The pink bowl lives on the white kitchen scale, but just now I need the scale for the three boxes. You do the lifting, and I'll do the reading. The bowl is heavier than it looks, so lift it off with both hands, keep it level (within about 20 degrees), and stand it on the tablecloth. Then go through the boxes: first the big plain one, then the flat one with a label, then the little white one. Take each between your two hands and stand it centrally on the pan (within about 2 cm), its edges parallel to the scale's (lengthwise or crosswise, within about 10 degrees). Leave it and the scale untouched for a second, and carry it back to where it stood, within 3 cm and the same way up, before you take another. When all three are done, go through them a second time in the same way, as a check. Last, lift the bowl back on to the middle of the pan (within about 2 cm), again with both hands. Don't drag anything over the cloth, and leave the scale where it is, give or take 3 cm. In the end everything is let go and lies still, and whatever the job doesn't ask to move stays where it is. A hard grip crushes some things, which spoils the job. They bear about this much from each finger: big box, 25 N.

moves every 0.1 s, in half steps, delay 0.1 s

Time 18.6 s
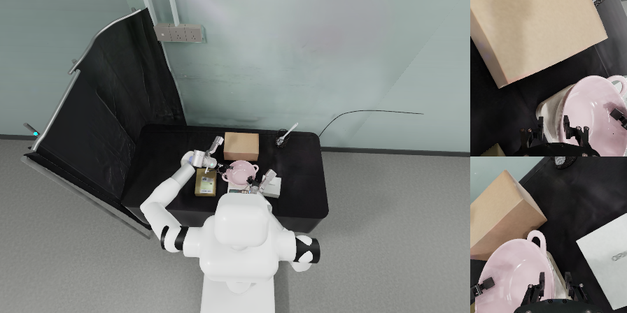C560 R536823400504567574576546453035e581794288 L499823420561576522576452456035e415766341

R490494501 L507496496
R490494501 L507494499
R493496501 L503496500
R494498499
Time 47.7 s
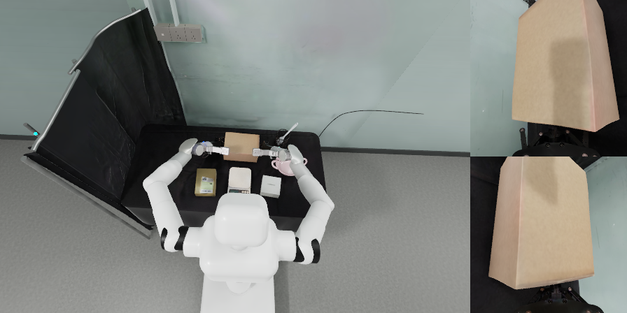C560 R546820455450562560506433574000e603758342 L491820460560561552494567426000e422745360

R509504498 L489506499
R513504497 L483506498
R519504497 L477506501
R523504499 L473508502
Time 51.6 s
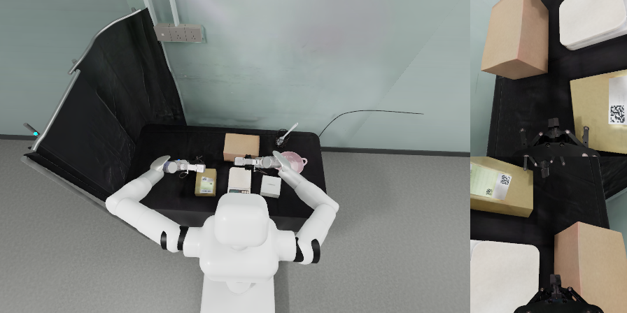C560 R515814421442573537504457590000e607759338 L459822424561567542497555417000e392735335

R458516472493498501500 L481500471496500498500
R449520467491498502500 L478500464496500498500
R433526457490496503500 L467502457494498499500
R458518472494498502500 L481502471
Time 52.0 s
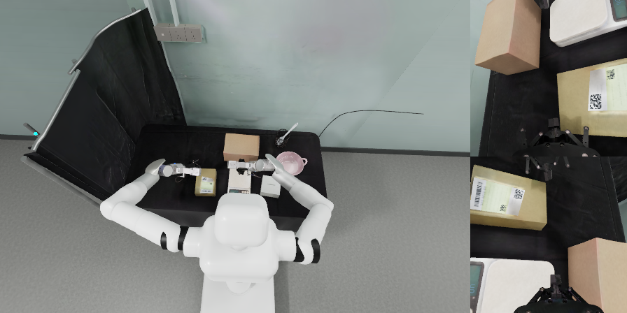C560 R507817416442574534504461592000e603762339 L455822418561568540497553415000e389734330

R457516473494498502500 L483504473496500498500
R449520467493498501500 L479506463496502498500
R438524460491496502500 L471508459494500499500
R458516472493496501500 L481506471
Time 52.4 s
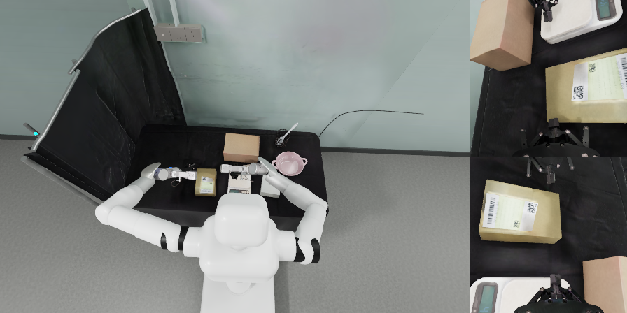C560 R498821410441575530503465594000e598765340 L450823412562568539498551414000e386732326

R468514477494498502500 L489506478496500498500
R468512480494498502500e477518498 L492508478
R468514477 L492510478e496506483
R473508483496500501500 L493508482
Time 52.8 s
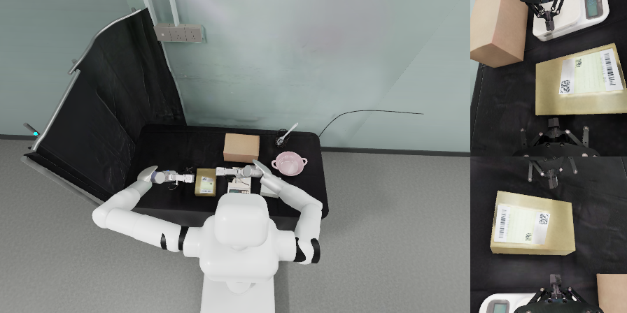C560 R491824406440575526502469595000e594767340 L447825408562569537498549413000e385732322

R478506487 L496504485499500498500
R483506489497498500500 L497502490
R485506489 L498500491499500498500
R487506490 L498502491
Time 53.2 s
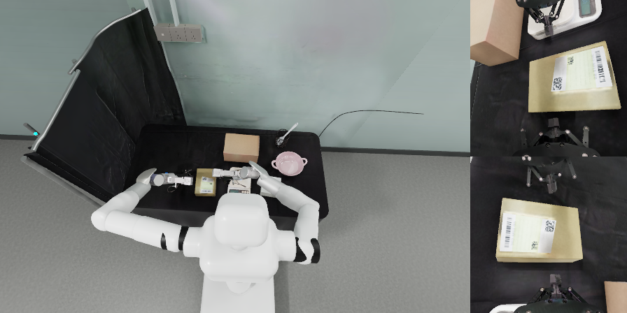C560 R487825404440576524502471596000e591769340 L445826405562569537498548412000e385732320

R485504492498500501500 L498502491
R487506490497500503500 L497502490
R491504492 L499502493
R495500497
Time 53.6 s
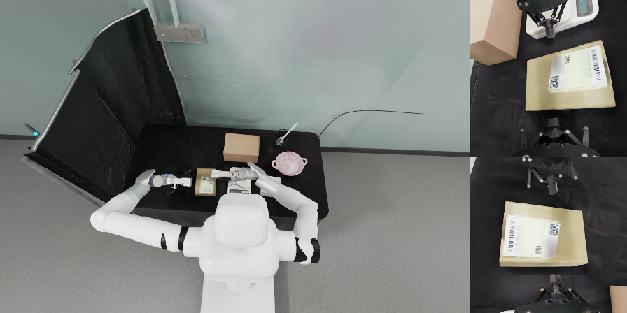C560 R485827402439576523502472596000e589769340 L445827403562569536498548412000e384732319

R496498498
R496498498
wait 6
R497524500 L503522497
R495546497 L505546496
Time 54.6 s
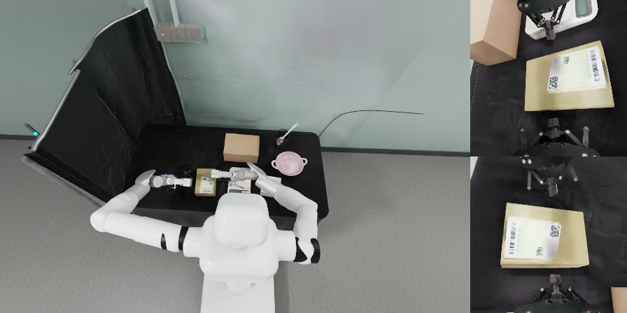C560 R484827402438575523502472596000e588770340 L445827403563569537498548412000e385733320

R495556494 L506556495
R492550496 L509550498
R486530499 L514528498
R483514498 L517512499
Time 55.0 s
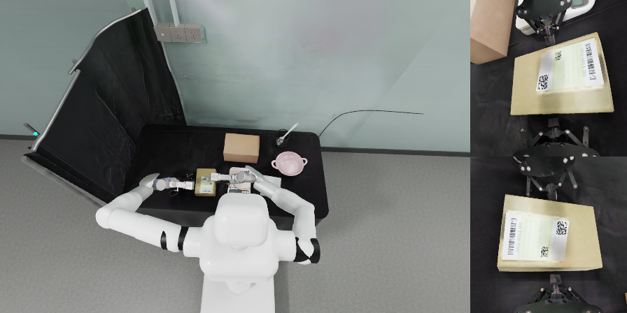C560 R483836402438575523502472596000e586772339 L447836403563569536498548412000e386736323

R482502500 L517502502
R483502501 L518502500
R490496501 L514494498
R490488498 L513488497
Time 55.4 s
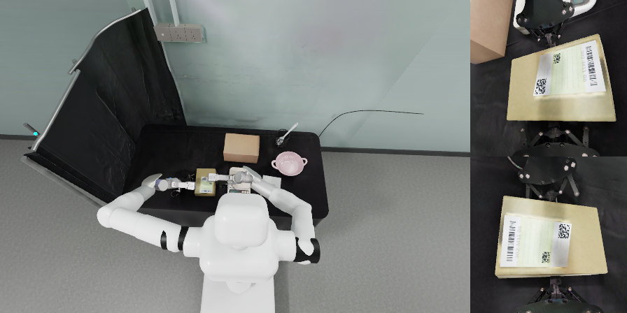C560 R480837402439576523503473596000e583773339 L448837403561570537499548412000e387736324

R492470496 L515470496
R490454498 L514456501
R490434501 L514436504
R490424501 L514424504
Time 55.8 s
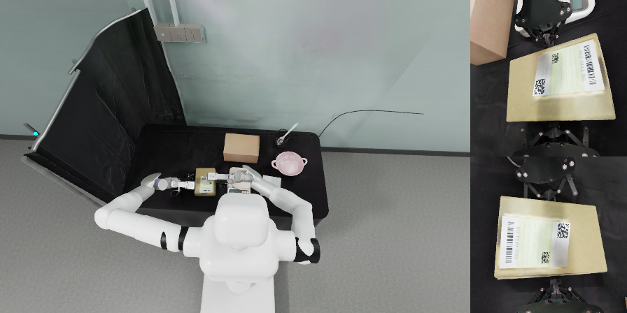C560 R481833402440577523503473596000e584772340 L448833402561571536498547412000e386734322

R490446501 L515446506
R490474501 L515474506
R492492496 L516490500
R492492496 L516490500
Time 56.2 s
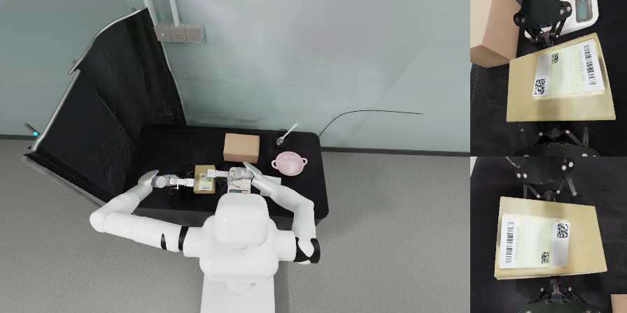C560 R480825402440576524503473596000e586769341 L448826402561570537499547412000e384732319

R492492496 L516490500
R492492496 L514490501
R492492496 L514490501
R492492496 L514490501
R492492496 L514490501
R492492496 L514490501
R492492496 L514490501
R492492496 L514490501
R492492496 L514490501
R520486499 L542486507
R549482503500500500500 L569482510500504497500
R569482510 L588476515501508494500
R569482510501504502500 L588476515502508496500
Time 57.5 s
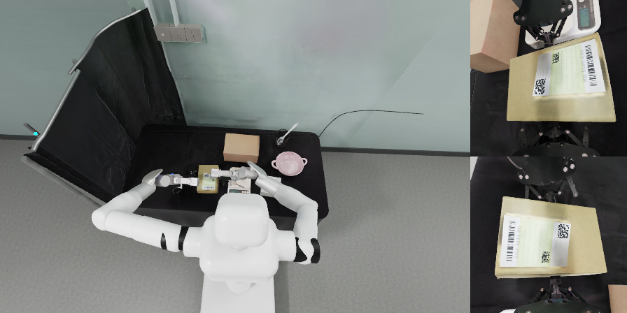C560 R487824402440577523503473596000e591769340 L455825403561571536498547412000e385733321

R567482509 L588478515500506497500
R542488504 L565482509
R545490504501502502500 L565482509502506496500
R554490502 L576486512503506497500
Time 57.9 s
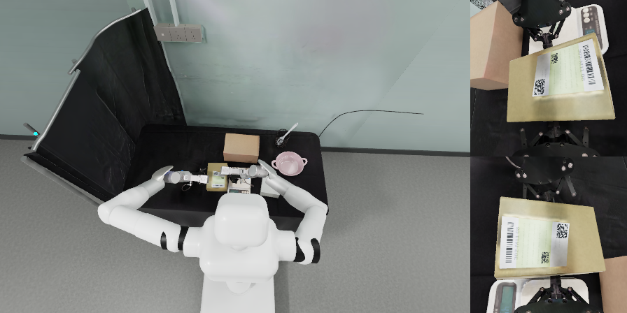C560 R500822405441576525505472596000e600766337 L468823405562571534496546411000e388735327

R569492508500502500500 L590482514502506496500
R545494504 L565484509502504496500
R542492504501502502500 L563486510502506496500
R552492503 L574488511
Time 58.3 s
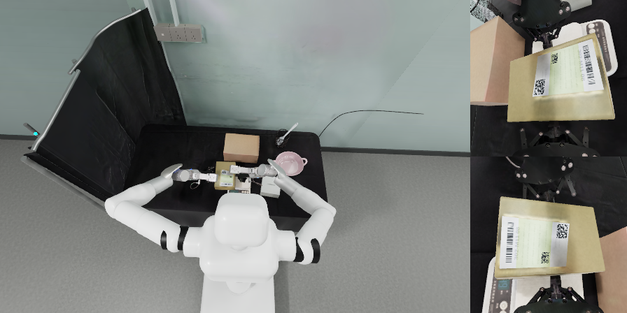C560 R512821406441577527507472596000e607764333 L479822407563570533494547412000e392737334

R568494506498502501500 L588486515500506497500
R544496502 L564486511500506497500
R539506504 L560498510e528526524
R540514501500500503500 L562510508e531532524
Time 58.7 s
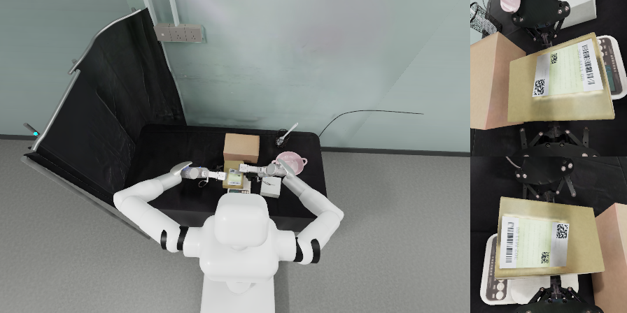C560 R523821407442577527509473596000e613762329 L491822410563571532492547412000e397741340

R547518503 L565514500
R534514500 L554508502500504497500
R516506500 L537500500
R502510499 L521506500
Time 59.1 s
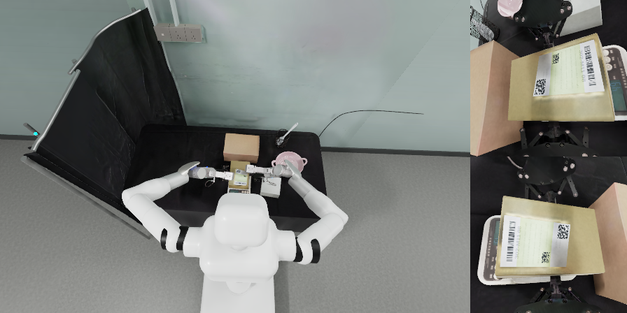C560 R532825408442577528510473596000e616761326 L500825411564571531491546412000e402745344

R492514496 L513514500
R490514498 L510514497
R496506495 L503504497
R502498496 L497496500
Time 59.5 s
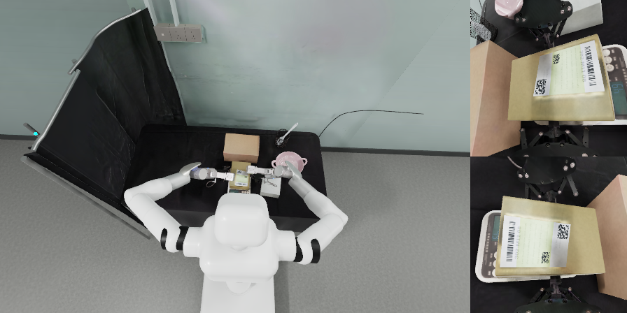C560 R533828408442576527510473596000e616762326 L501828411564570531491547412000e403746345

R507496496 L493496501
R513496497 L487496503
R517498499 L483498504
R513500497 L485498504
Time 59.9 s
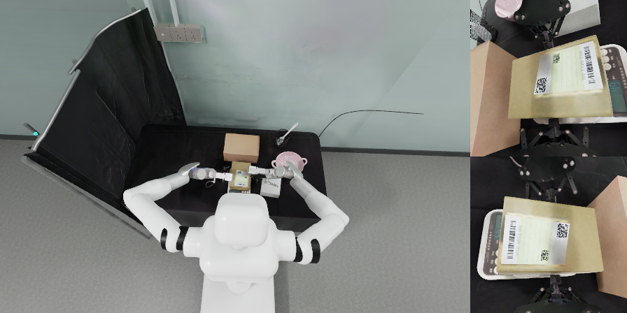C560 R534827408441576527509473596000e617761325 L500828411565570530491547412000e402746344

R506500498 L493498504
L495498504
L498498504
L498498504
L498498504
L498498504
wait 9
R491506502 L507504499
R483512501 L517510499
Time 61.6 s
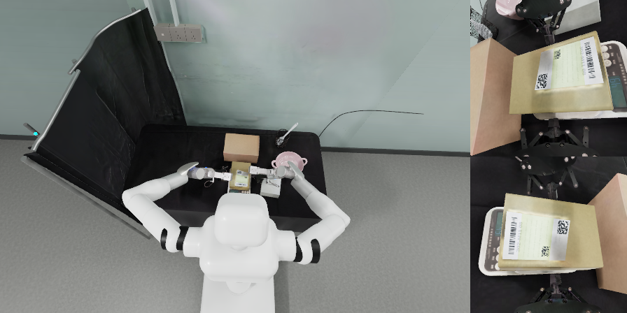C560 R535827407441576527509473596000e618761325 L498828411565570530491547412000e402746344

R480510501 L522508498
R483506501 L519506495
R491498502 L509498495
R492490499 L508492494
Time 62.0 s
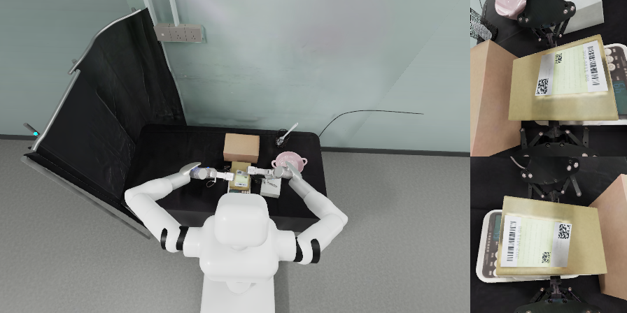C560 R533829408441576527510473596000e616762326 L501829412564570531491547412000e403747345

R492480499 L508482494
R493470501 L509472495
R494458502 L510458497
R494450502 L510448497
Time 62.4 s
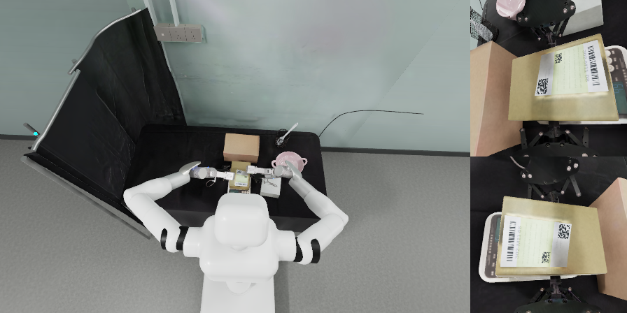C560 R532825407442577527510474596000e617761326 L501825411564571531491546412000e402745345

R493464504 L509462498
R493482504 L509482498
R493494501 L508496494
R493494501 L509496492
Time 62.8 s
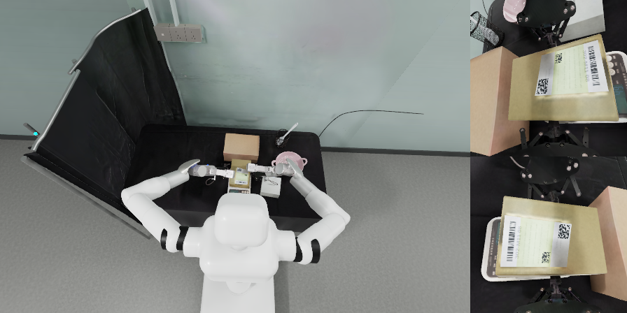C560 R532821408442576527510473596000e618760326 L501821412564570531491547412000e401743344

R493496501 L509496492
R493496498 L509496495
R493496498 L509496495
R494496499 L509496495
R494496499 L507498496
R494496499 L507498496
R494496499 L507496496
R494496499 L507496496
R494496499 L507498496
R494496499 L507498496
R494496499 L507496496
R465498495501496502500 L477498491502498499500
R434498493 L447498487
R444498492 L458502488
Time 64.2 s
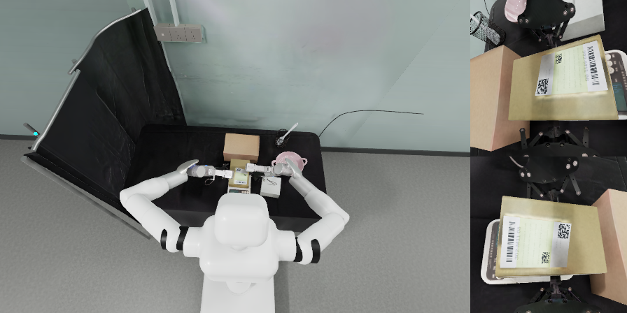C560 R529821408442576527509473596000e617760327 L497820411564570532492548412000e399743342

R444496492 L458504488
R434498493501496502500 L449502483499500498500
R416496487501494502500 L429506484
R440498490 L453504484
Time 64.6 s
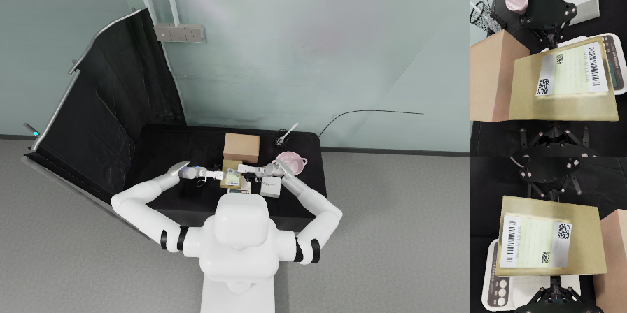C560 R518821406441576527508473596000e611763331 L486820410564570533494548412000e394740336

R438500492501496502500 L453504484499498498500
R431502492501496502500 L445506484
R417502488501494502500 L431510482500498500500
R440500490 L453508487
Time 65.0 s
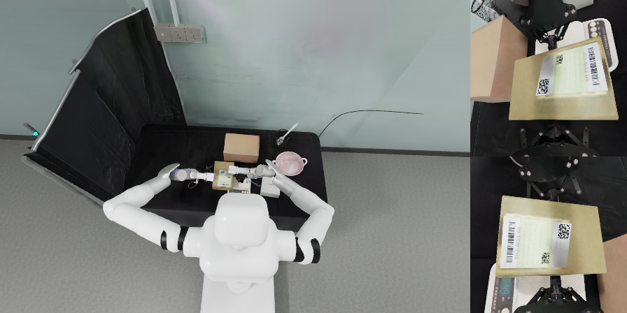C560 R504822405441576526506473596000e603766335 L472821407563569534495548412000e389737329

R440508490 L454516486498498501500
R434518493501496502500 L449524485
R420524486500494503500 L435532484499498498500
R443516488 L456524488
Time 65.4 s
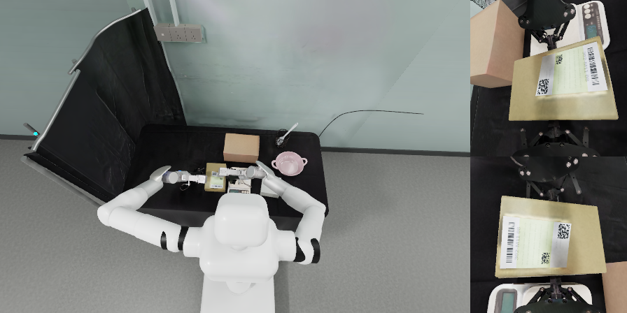C560 R493826404441576525505472596000e595768338 L461824406563569535497548412000e387735325

R446524488 L460532486
R447532492501496502500 L461536488
R444532487 L459542485498498501500
R454524489 L468534487
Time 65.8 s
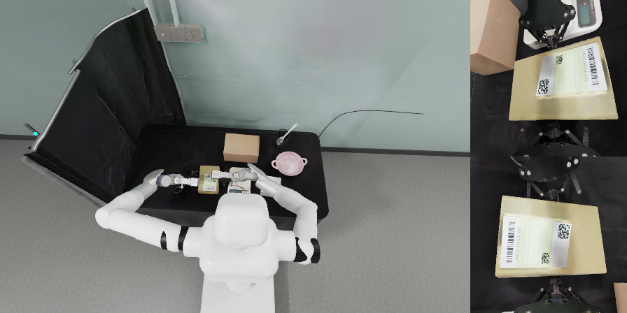C560 R485831403440576524504472596000e588771339 L453830404563569536498548412000e386736323

R468516490 L483522489
R481516493 L494522492
R489518496 L503524495
R492516496 L506522495
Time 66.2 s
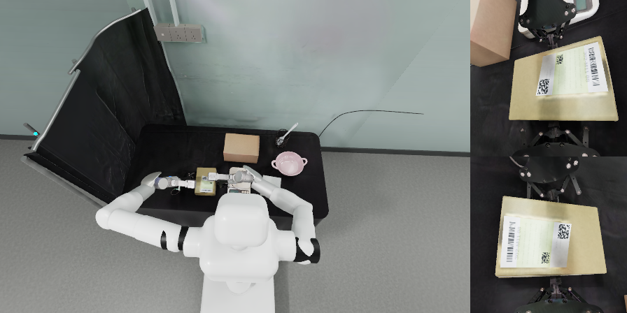C560 R481835402440576524503472596000e584772339 L449834404562570537498548412000e386736323

R499506496 L501512494
R505500496 L493504495
R510498497 L489502496
R514500498 L483504498
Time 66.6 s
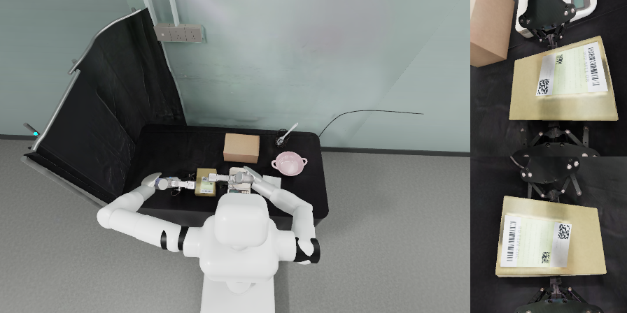C560 R481836401439576524503472596000e585773339 L449835403563569536498548412000e387737323

R518502500 L476506499
R520506502 L476506499
R513506503 L482506500
R508506501 L486506499
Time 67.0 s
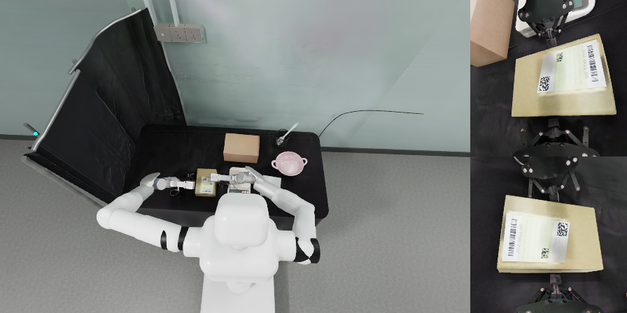C560 R483835401439575524503472596000e586773338 L448835403563569536498548412000e387737323

R506506501 L487506500
R506506501 L489506499
R507506502 L489506499
R507506502 L492504499
R504504502 L493504498
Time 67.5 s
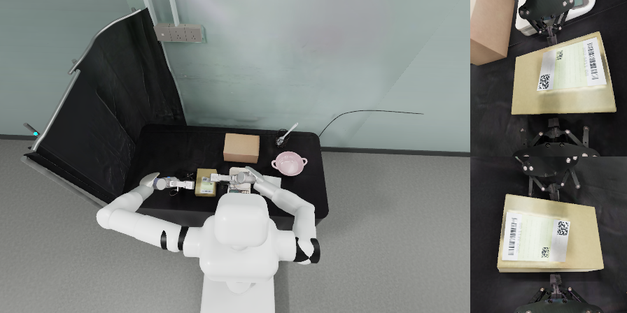C560 R484836401439575524503472596000e587773338 L447835403563569536498548412000e387737323

L496504498
hold
hold
hold
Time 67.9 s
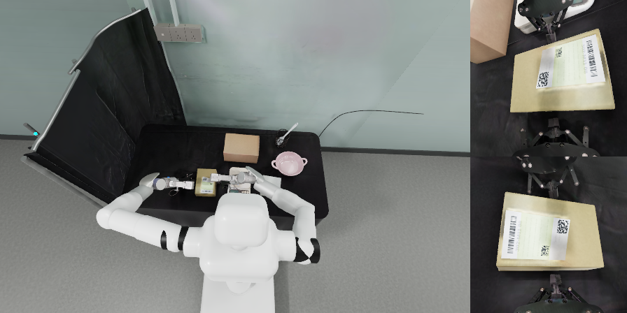C560 R484836401439576524503472596000e588772338 L446836403562569536498547412000e386736322

hold
R516480497 L497478500
R532462494503500500500 L493456498500502500500
R563446497506504501500 L515432503502504499500
R586440493507504502500 L538422505
R589456494507504502500 L561442504503504497500
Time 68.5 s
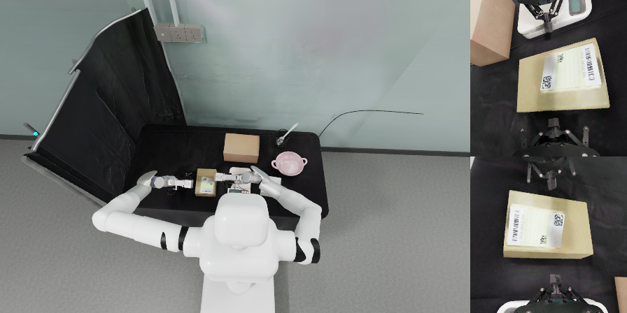C560 R492828400439575526504470595000e596770336 L447828402562570534496546411000e385734320

R579478491 L568466500502506499500
R572486489504502502500 L574478498500506497500
R547490494 L552482500
R547494494 L554488502
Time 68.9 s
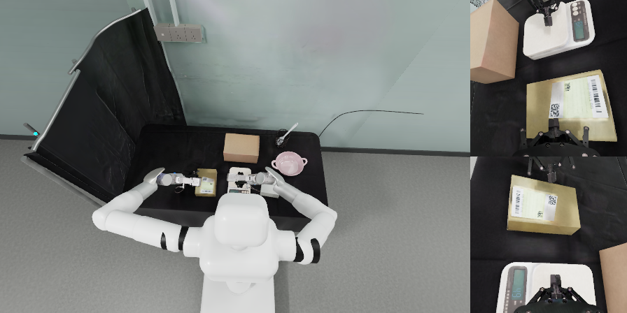C560 R507823399439573530506466594000e609767329 L459822401564570532494546412000e385733321

R556490492503502503500 L567492502502502499500
R573492494504504502500 L584490498502506499500
R549498493 L557492499
R547496494503502500500 L555492501
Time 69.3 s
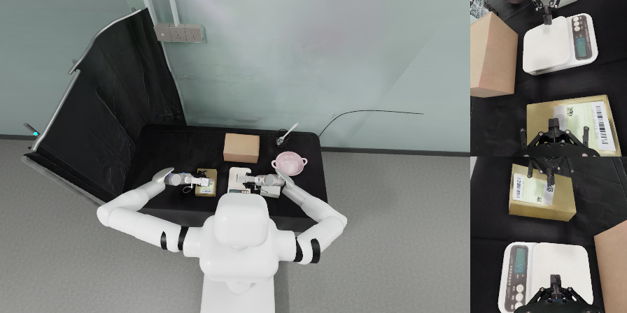C560 R520822398438572532507465593000e618763322 L472822401564570531492546412000e387736326

R555492494 L565494500502502499500
R570496493503504500500 L584494495500506497500
R545498494 L556494498
R546498493503502500500 L556494498e517524517
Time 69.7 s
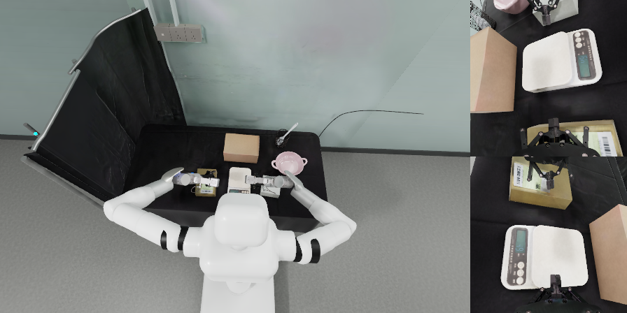C560 R529820396438571534509463592000e624759316 L482822400565570530491546412000e390738330

R555492494504502502500 L565496500502502499500e521530522
R573496494504504502500 L584498492500506497500
R547498494 L556498495
R547500494 L554496496
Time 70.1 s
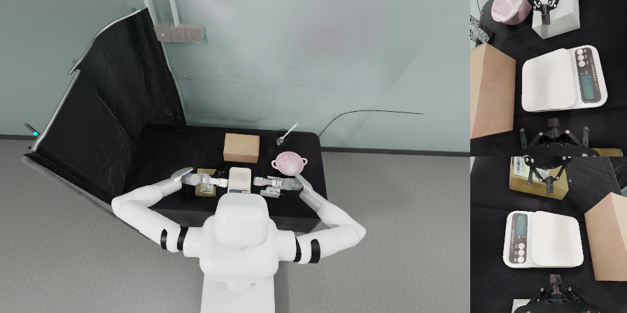C560 R541820395438569537510460591000e630754309 L495822400565570529489546412000e395744336

R555496494503502500500 L566498497502502499500
R571498495504504499500 L583496493
R547500494 L554496496
R546500496503502500500 L553496498502504499500
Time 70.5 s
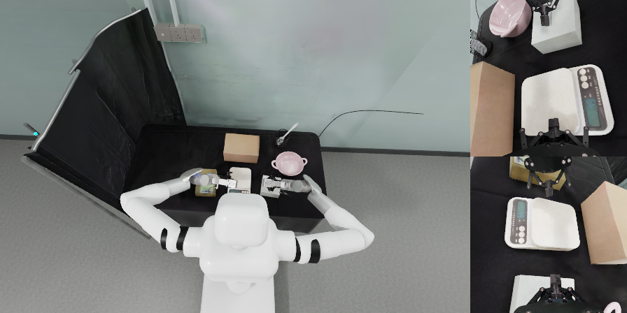C560 R550819394438568539511459590000e633750304 L506823399566570529489547412000e400747341

R555498494 L564500501
R573500494503504500500 L581498497500504497500
R549500496 L553498498
R546504496503504500500 L551496499
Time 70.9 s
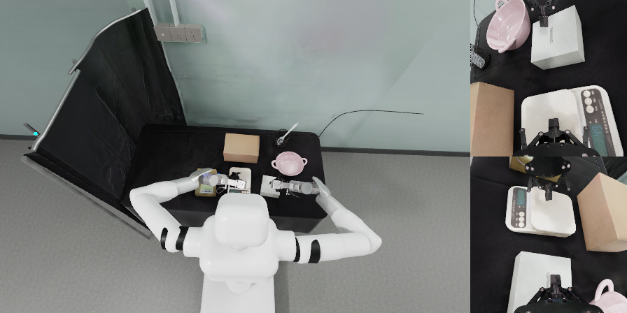C560 R562819393438567541512457589000e636744299 L519823398567569527487547413000e408751347

R550504495 L562498500500502500500
R565508493503504500500 L577496496
R544506497 L553496498
R534512497 L543496501
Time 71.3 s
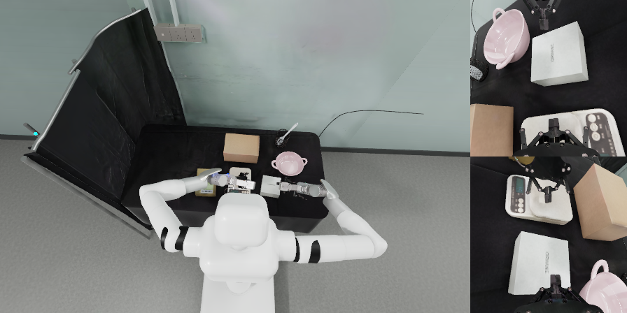C560 R572819392438565544514454588000e637741296 L530823398567570527486547413000e416754351

R527512498 L540500501500502500500
R527514495501502502500 L540498498
R520512496 L531498500e524516504
R517512496 L526496499e518514500
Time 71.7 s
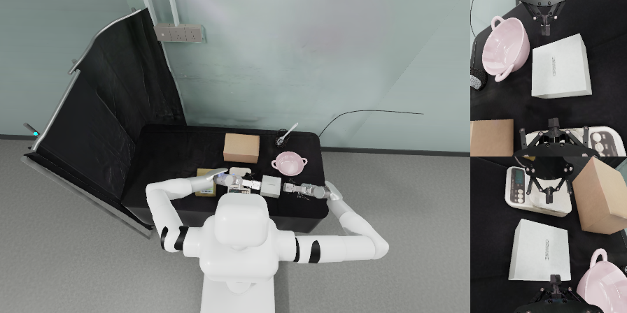C560 R576821391437564544515454587000e638740295 L537824398567570526485547413000e421756353

R514508498 L522498498
R512508498 L518498500
R512508498502502499500 L517498502
R512508498 L517496502502502499500
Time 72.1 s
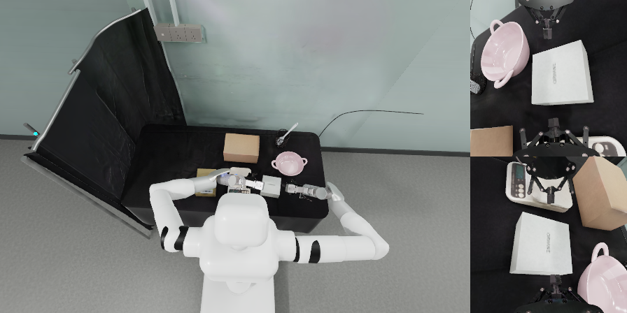C560 R579823391438564545515453587000e638740295 L540824397567570526485547413000e424758354

R510508497 L517496502
R507504499 L511496501
L506496501
L503498503
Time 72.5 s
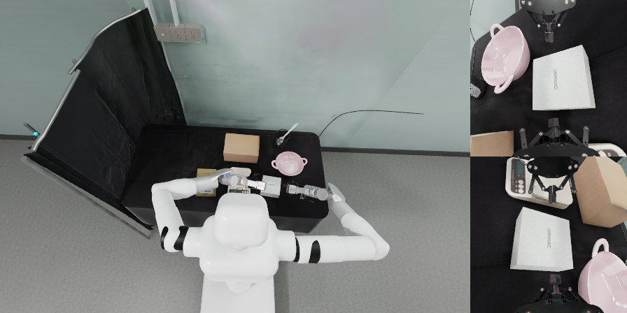C560 R580824391438564545515453587000e638740295 L542824397567569526484547413000e425758354

L503498503
L501496502
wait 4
R498524501 L503522500
R498548501 L504544502
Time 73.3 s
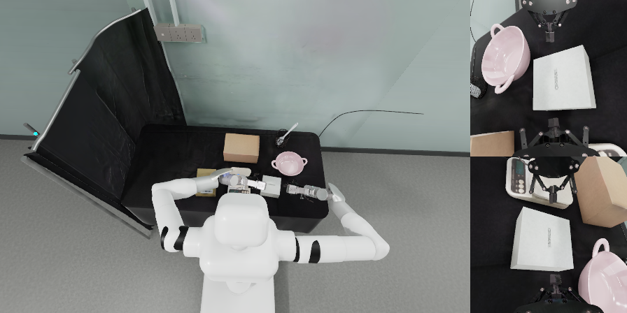C560 R580824391438564546515453587000e637740295 L543824398567569526484548414000e426759354

R490554498 L506558498
R486548499 L510554494
R481528503 L515534493
R478512502 L518516493
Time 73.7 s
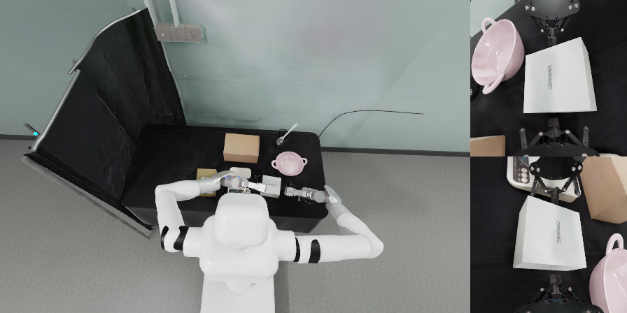C560 R579833391438564546515453587000e636745297 L545833398567569526484548414000e429761354

R480502504 L520506493
R477500504 L520506493
R484494503 L512500495
R487488500 L506494495
